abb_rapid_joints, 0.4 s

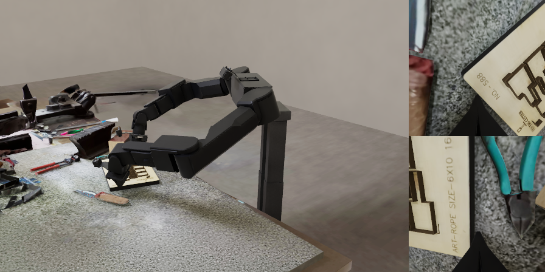R joints -69 42 85 -94 -95 -35 59, 595 -179 24, 15 26 -95, 23 -95 -22, 0. L joints 70 -35 -82 75 96 11 -64, 650 155 28, 7 -38 -92, -39 -86 32, 0. Torso joints 20. Base. Camera 499 1674 775, -11 -93 -34, -99 12 0
T_ROB_R: MoveAbsJ [-68.7,42.5,84.6,-94.4,-95.3,-34.7,59.0], vmax, fine, tool0;
T_ROB_R: g_MoveTo 0.0;
T_ROB_L: MoveAbsJ [69.5,-35.5,-81.9,74.9,96.1,11.0,-64.3], vmax, fine, tool0;
T_ROB_L: g_MoveTo 0.0;
Set_torso [20.0];
Set_base [0.0,0.0,0.0];

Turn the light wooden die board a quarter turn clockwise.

T_ROB_R: MoveAbsJ [-68.6,41.9,85.1,-94.0,-94.9,-34.7,58.9], vmax, fine, tool0;
T_ROB_L: MoveAbsJ [69.5,-35.5,-82.3,74.9,95.7,10.9,-64.3], vmax, fine, tool0;
T_ROB_L: g_MoveTo 0.1;
